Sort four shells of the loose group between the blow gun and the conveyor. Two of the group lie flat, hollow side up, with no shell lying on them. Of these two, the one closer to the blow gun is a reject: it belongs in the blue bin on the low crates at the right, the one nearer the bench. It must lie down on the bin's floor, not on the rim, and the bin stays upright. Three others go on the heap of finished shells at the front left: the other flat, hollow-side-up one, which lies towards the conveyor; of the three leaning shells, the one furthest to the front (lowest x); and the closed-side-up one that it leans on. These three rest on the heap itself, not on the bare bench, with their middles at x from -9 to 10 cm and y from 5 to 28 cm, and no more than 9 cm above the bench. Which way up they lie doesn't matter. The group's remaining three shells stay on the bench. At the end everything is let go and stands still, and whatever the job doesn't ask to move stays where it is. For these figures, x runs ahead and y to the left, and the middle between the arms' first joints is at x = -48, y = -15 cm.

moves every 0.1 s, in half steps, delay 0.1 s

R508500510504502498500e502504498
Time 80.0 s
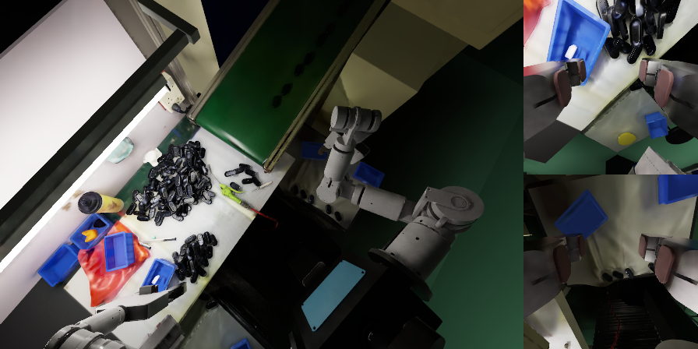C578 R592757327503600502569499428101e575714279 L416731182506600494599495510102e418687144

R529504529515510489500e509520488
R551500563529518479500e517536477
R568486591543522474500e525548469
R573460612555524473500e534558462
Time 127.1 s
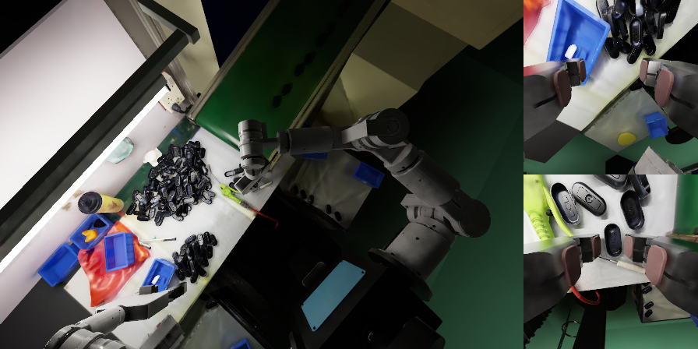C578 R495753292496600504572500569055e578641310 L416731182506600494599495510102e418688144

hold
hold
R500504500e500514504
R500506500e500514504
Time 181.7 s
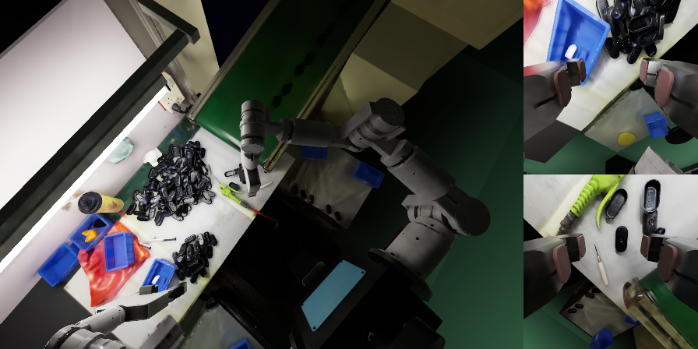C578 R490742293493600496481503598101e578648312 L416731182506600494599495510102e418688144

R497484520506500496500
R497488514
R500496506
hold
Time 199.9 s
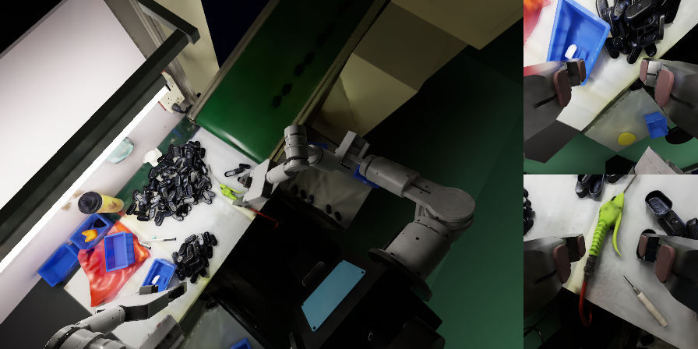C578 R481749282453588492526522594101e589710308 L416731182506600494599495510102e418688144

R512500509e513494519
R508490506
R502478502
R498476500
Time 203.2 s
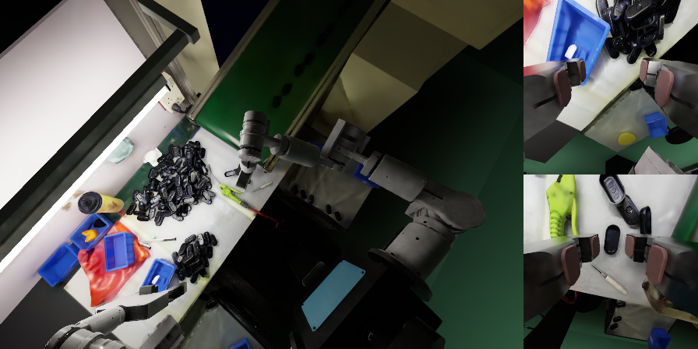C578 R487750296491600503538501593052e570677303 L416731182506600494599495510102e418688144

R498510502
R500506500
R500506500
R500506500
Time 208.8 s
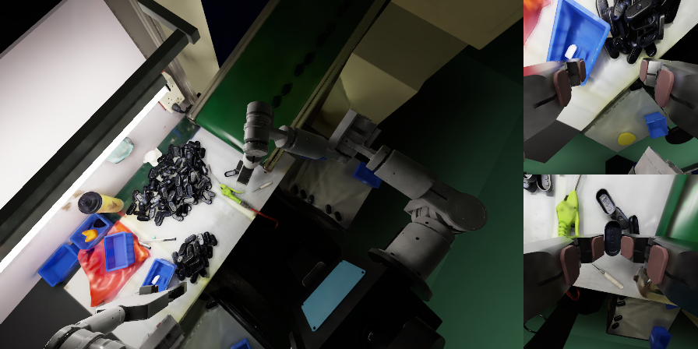C578 R487735302483598506543502590028e577666312 L416731182506600494599495510102e418688144

R553428559505514514500e580450584
R580436552506514510500e596444585
R610452541504516506500e610442581
R637472527500516500500e621444574
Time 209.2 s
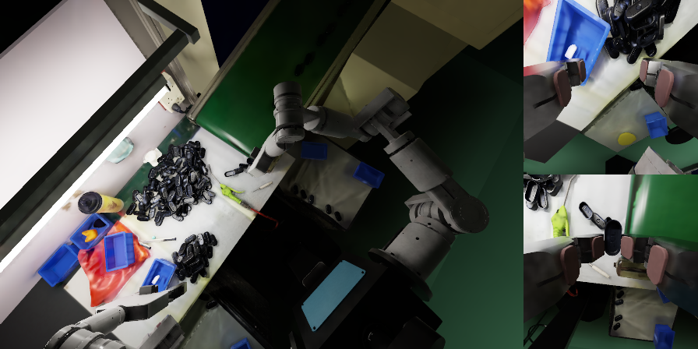C578 R503722311476597510553504585028e595656328 L416731182506600494599495510102e418688144

R664490514496516494500e629446564
R678506502494516490500e630450550
R681516491493516486500e624458538
R673520482493518484500e611466525
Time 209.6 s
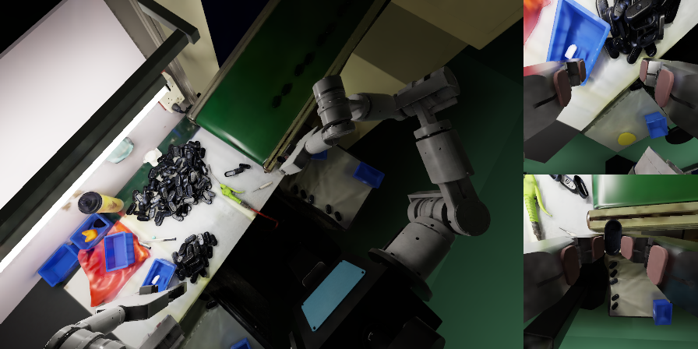C578 R539723310485599508563504578028e619647340 L416731182506600494599495510102e418688144

R649518477493516486500e593474514
R613514479493512488500e572484509
R565508489496508494500e542492504
R524502497e518496501
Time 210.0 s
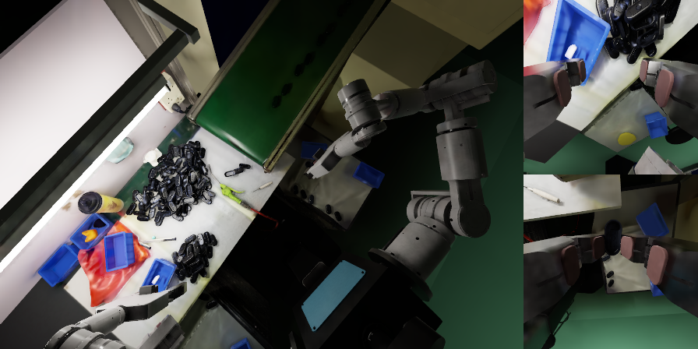C578 R562726306493600504570502572028e634642343 L416731182506600494599495510102e418688144

R506500500
hold
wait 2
R495522512496510500500e510510502
R490578550488542499500e540530510
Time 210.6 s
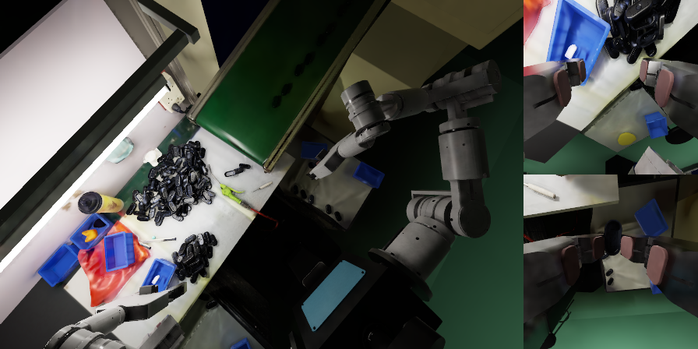C578 R563727306493600503572503570028e640644343 L416731182506600494599495510102e418688144

R499648606482576497500e575552514
R541704658486594493500e602560511
R599726683494596490500e608556501
R635700661501580486500e594542494
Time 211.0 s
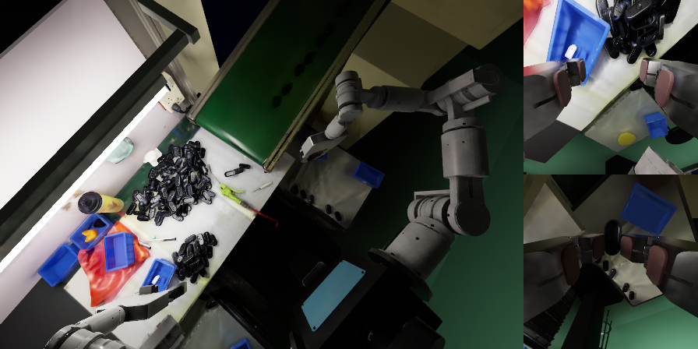C578 R569765337495600499599505513028e653652345 L416731182506600494599495510102e418688144

R617636608503552488500e562526493
R554554541502518496500e528510495
R512510507
hold
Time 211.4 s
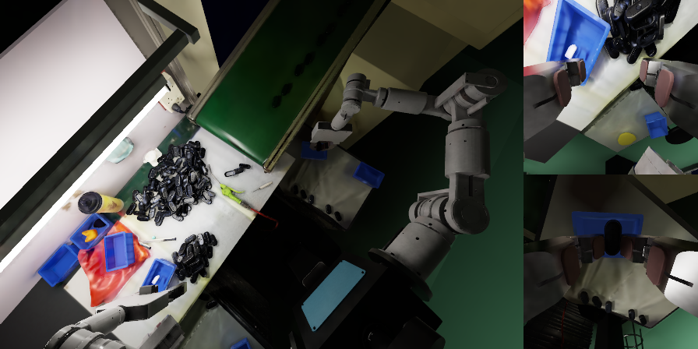C578 R584783350500600500599500490028e664658344 L416731182506600494599495510102e418688144

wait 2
R492546500500502500500e484518503
R482630499e460552508
R490650490e458562508
R503578486e478536503
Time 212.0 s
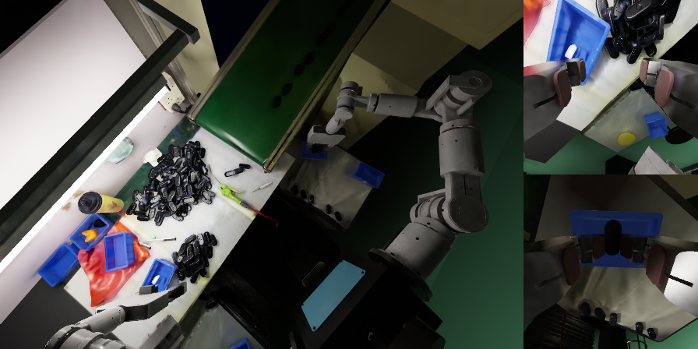C578 R581802350500600501599500490028e660663345 L416731182506600494599495510102e418688144

R502518490
hold
hold
hold
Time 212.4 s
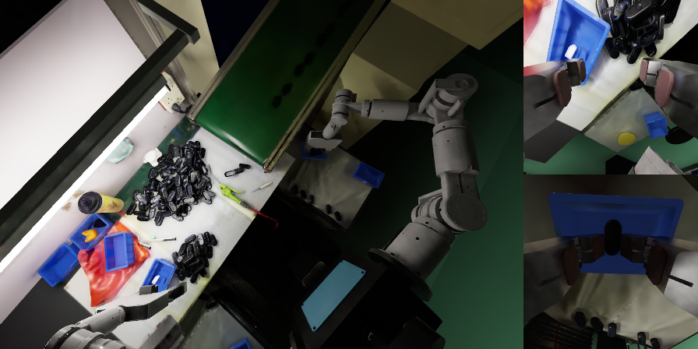C578 R581804349500600500599500490028e658666345 L416731182506600494599495510102e418688144

R500500502500502500527
R500500500500502500527
R500488500500500500508
R500476500
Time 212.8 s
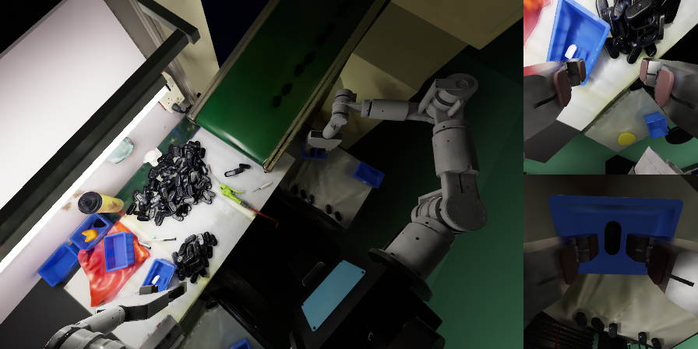C578 R581804350500600500599500489051e658666345 L416731182506600494599495510102e418688144

R498470502
R500470502
R500476502
R500476500
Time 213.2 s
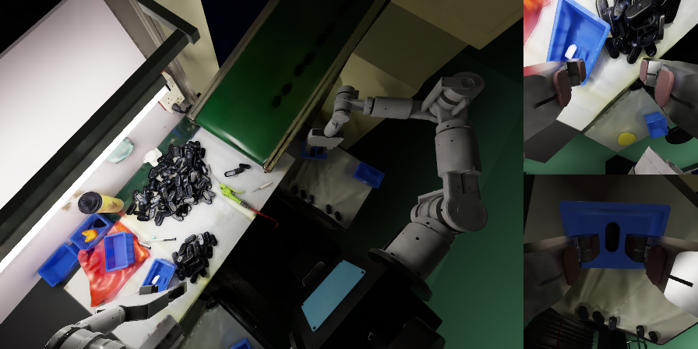C578 R581799350500600500599500489052e659664345 L416731182506600494599495510102e418688144

R500474500
R498472502
R498470502
R500472500
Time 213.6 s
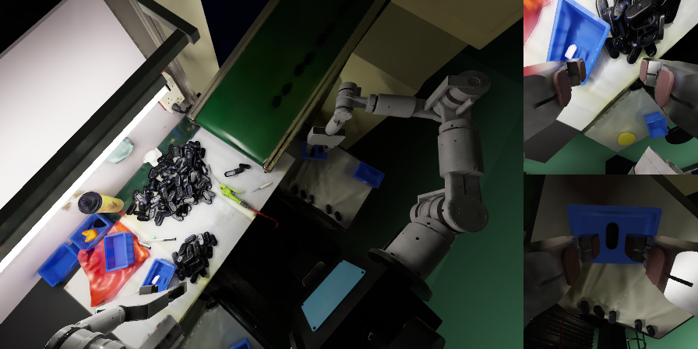C578 R581792350500600500599500489051e660661345 L416731182506600494599495510102e418688144

R500472500
R498470502
R498478502
R498490502
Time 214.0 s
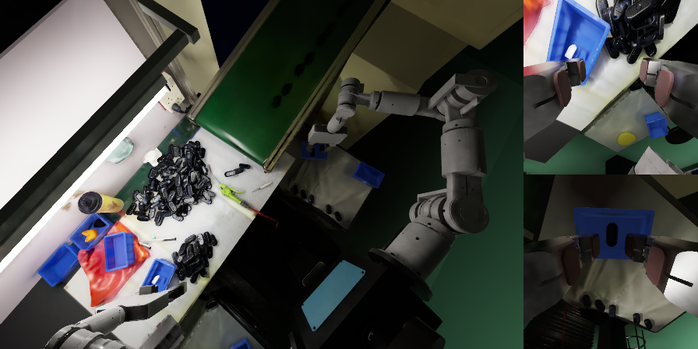C578 R581787350500600500599500489052e661659345 L416731182506600494599495510102e418688144

hold
hold
hold
hold
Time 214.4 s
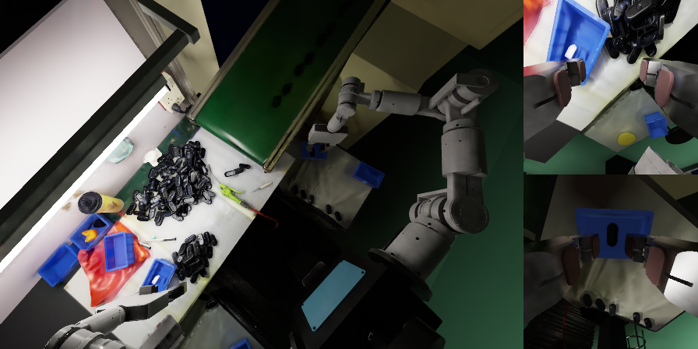C578 R581787350500600500599500489051e661659345 L416731182506600494599495510102e418688144

hold
hold
R500490500500500500540
R500476500500500500540
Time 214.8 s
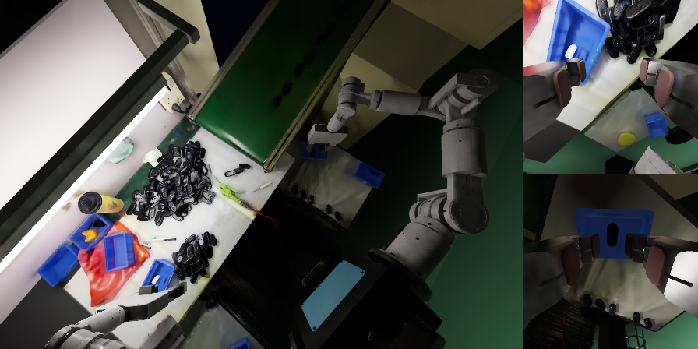C578 R581786350500600500599500489066e661659345 L416731182506600494599495510102e418688144

R500470500500500500522
R500472500500500500508
R498472502
R498478502
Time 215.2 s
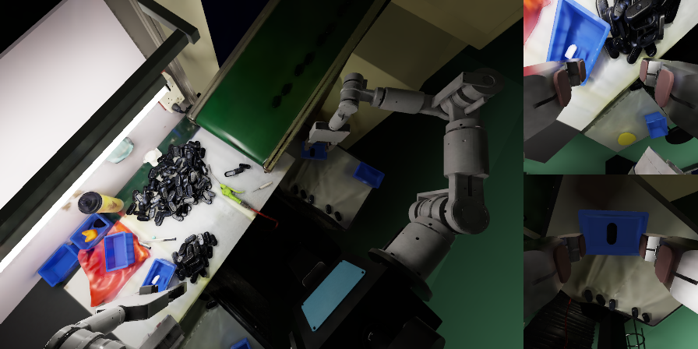C578 R581780350500600500599500489101e662657344 L416731182506600494599495510102e418688144

R498492500
R500500500
hold
hold
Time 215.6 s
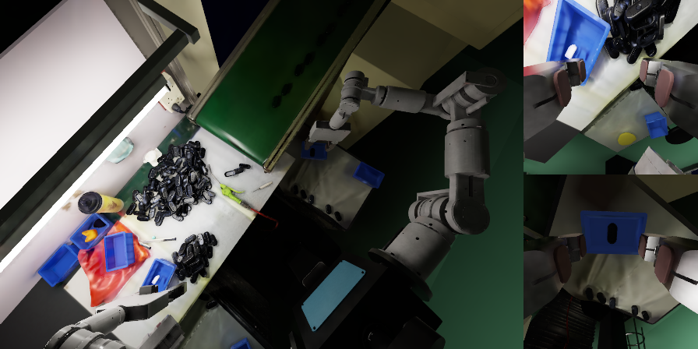C578 R581779350500600500599500489101e662656344 L416731182506600494599495510102e418688144

hold
hold
hold
hold
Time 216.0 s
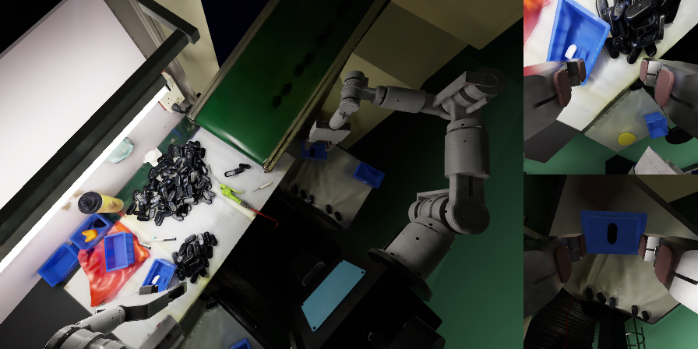C578 R581779350500600500599500489101e662656344 L416731182506600494599495510102e418688144

hold
hold
hold
hold
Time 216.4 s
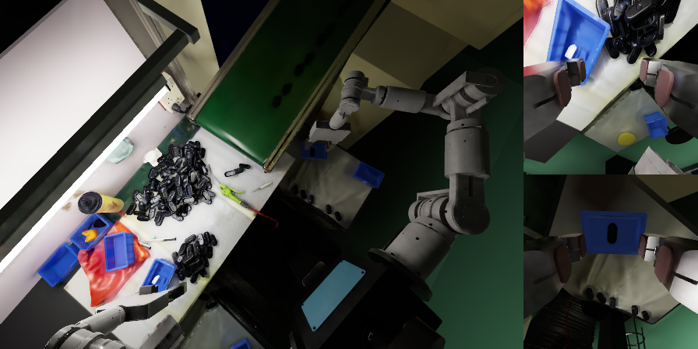C578 R581779350500600500599500489101e662656344 L416731182506600494599495510102e418688144

hold
hold
hold
hold
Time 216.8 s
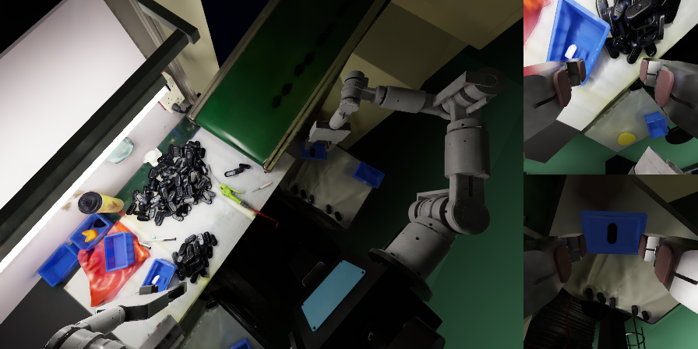C578 R581779350500600500599500489101e662656344 L416731182506600494599495510102e418688144

done
